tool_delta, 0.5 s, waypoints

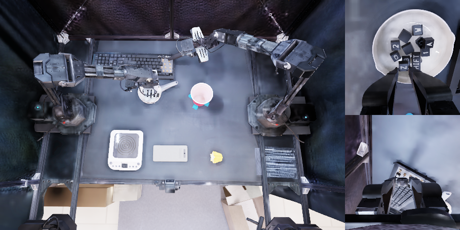R 65 901 547, -53 83 16, 27 35 -90, 23. L -96 963 354, -1 100 1, 4 -1 100, 13. Camera 1004, -1 97 25, 100 1 0

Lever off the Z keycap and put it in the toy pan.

R500500500500500500477 L500497504501501500487
